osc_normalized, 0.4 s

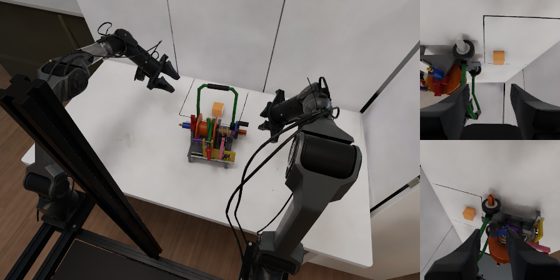R 384 -211 165, 25 47 -85, -95 -7 -32, 37. L 476 132 156, 6 -74 -67, 100 7 1, 60. Camera -159 -195 799, 55 16 -82, 29 -96 0

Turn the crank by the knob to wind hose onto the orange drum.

[-0.005, -0.064, 0.036, 0.000, 0.000, 0.000, 0.23, 0.000, 0.000, 0.000, 0.000, 0.000, 0.000, -0.21]
